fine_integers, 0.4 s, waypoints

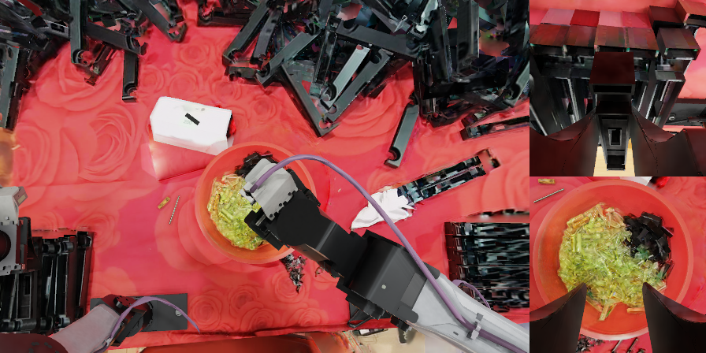R 203 -13 189, 53 55 -64, 72 -69 0, 53. L 121 469 92, -1 0 -100, 4 -100 0, 26. Camera 148 1 784, 18 -1 -98, -5 -100 0
20318,-1255,18925,-23722,-10150,-11155,5324,12099,46934,9163,31404,641,-92,2633

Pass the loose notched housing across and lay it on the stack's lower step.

20319,-1232,18935,-23618,-10057,-11217,5364,11889,47282,8513,31384,843,-257,0
